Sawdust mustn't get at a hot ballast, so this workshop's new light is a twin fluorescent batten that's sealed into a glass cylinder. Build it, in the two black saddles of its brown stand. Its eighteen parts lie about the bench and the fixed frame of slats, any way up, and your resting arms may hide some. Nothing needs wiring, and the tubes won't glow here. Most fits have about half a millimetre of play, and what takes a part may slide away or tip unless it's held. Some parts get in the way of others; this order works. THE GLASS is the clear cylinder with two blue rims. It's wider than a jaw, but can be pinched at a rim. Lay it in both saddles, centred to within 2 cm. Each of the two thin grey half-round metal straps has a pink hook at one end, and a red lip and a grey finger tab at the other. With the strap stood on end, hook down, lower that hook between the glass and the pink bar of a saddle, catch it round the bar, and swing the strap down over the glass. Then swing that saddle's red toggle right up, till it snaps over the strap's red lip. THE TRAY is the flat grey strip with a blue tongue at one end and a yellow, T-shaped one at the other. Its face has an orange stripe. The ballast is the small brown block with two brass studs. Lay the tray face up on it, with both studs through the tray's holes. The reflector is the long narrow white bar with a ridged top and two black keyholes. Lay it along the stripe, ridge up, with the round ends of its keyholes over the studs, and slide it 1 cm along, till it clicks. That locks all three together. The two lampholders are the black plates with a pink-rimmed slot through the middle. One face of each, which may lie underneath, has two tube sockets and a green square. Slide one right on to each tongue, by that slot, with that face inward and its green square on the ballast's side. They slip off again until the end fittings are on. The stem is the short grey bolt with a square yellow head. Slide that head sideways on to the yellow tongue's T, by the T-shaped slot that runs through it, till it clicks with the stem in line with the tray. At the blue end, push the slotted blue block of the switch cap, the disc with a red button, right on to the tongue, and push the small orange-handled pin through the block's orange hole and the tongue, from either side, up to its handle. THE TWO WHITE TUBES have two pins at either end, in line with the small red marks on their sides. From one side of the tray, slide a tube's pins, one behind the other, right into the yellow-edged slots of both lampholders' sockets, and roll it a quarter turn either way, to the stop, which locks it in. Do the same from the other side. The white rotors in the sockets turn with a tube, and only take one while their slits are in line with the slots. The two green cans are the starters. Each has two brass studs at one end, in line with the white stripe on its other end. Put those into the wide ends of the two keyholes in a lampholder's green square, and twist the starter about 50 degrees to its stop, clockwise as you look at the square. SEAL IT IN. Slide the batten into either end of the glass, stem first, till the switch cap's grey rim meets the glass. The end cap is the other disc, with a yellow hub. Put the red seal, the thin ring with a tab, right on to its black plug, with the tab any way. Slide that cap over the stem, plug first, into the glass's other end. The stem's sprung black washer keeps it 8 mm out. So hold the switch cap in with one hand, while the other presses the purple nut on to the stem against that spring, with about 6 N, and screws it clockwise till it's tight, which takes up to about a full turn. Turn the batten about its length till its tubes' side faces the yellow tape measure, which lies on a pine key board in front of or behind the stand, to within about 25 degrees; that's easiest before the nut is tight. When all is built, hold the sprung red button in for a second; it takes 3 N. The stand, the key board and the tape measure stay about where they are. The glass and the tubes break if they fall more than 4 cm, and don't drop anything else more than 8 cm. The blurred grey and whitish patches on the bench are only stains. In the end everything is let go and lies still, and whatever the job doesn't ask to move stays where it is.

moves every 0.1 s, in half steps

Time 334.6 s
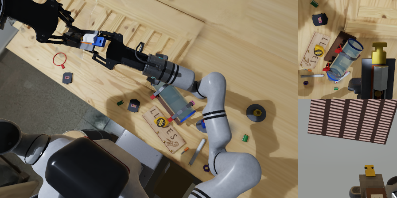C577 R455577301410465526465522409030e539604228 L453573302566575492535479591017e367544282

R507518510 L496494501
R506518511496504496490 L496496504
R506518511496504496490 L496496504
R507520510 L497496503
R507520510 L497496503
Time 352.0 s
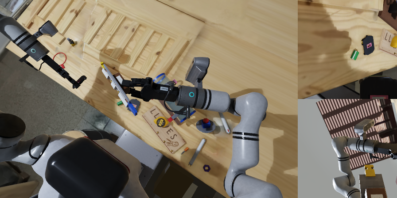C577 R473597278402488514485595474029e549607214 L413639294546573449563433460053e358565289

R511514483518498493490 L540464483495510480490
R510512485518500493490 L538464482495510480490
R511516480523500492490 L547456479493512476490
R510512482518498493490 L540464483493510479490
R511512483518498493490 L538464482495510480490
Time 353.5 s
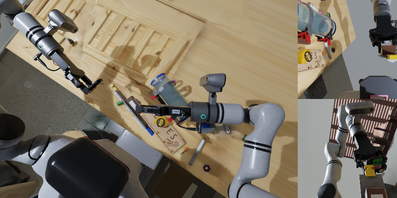C577 R481607265400500507502597525029e551608209 L442612281563535430508408462053e362577295

R506506492511498497490e494510500 L520482489497504489490
R503508492510498499490 L521482490499502487490
R503506494507498499490 L517484492499502490490
R501502496506498500490 L511488494499502493490
R501502496506500500490 L511490494499502493490
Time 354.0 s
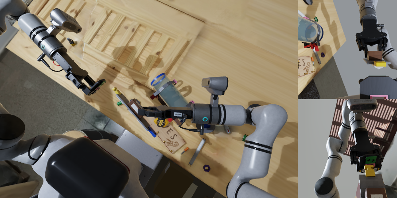C577 R482609263400502505503595532029e551609209 L446608279564528429500407463053e362579296

R501502496506500497490 L511490494499502493490
R501504496506500497490 L510488493
R501502496 L510488493500502494490
R503502497503498500490 L507492496e501514501
R501500499 L504496499e501514501
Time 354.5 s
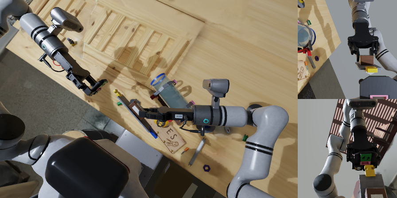C577 R483609262400503505504593536029e551609208 L448605278565526428496407463053e363580296

hold
hold
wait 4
L517500500497498500490
L530498502
L530496499
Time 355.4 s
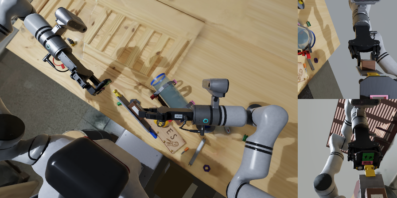C577 R483609262400503505504593536029e551609208 L452605279565524428496407464053e364582297

L517498497
L516500499
L517500500
L517498500
L514498500500498500490
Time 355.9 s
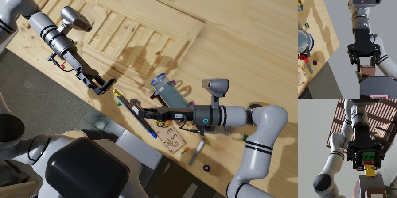C577 R483609262400503505504593536029e551609208 L456605279565524428496407464053e366582299

L514498500
L514498497
L514498497
L507500499
hold
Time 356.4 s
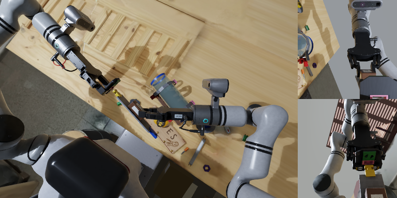C577 R483609262400503505504593536030e551609208 L458604279566524429496407464053e367582300

hold
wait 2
L503500494499498501490
L507500490
L504500493
hold
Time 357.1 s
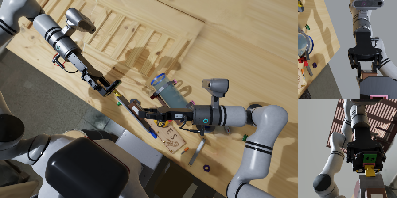C577 R483609262400503505504593536030e551609208 L459605278566525429497406465053e367582299

hold
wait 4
L500498497
L501500496
L504502496
L504502496
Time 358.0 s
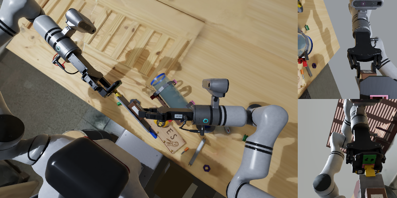C577 R483609262400503505504593536030e551609208 L460605277566524429497406465053e367582299

L503502497
L503502497
L504502496
L503502494
L500502497
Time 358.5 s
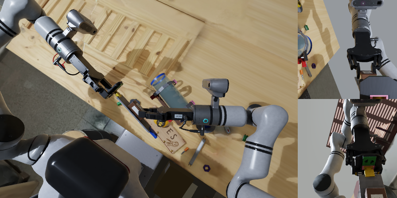C577 R483609262400503505504593536030e551609208 L460605276566524429497406465053e367582299

hold
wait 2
L503504497
L506504494
L507504493
L507504493
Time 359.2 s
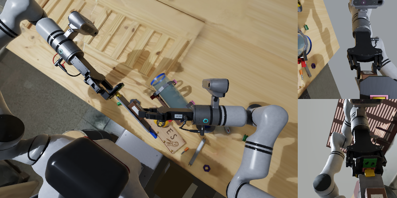C577 R483609262400503505504593536030e551609208 L461605275566524429497406465053e367582299

L506504492
L504504493
L506504494
L506504494
L506504494
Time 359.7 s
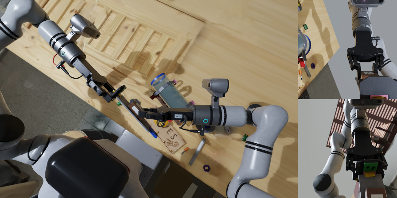C577 R483609262400503505504593536030e551609208 L463606273566524429497406465053e367583299

L504502496
L504502496
L504502496
L503502497
hold
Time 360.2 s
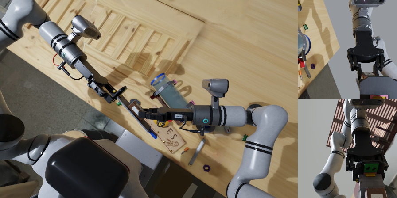C577 R483609262400503504504593536030e551609208 L463606273566524429497406465053e367583299

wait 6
L500502500
L499500501
L499500501501500499514
L499500499501500499511
L499500499500500500508
hold
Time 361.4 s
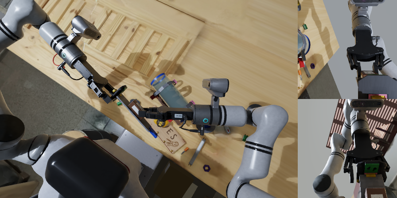C577 R483609262400503505504593536030e551609208 L463606272566524429496407465062e366583299

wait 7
L483494520
L466488536
L459504543506496509467
L456524541508492517467
L466526531507492516478
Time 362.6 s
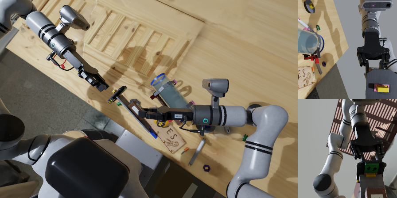C577 R483609262400503505504593536030e551609208 L455608282567531433504408461032e365579298

L466530531507490518495
L459538538508488523500
L460536536510488521500
L460536536511488520500
L456538541511488523500
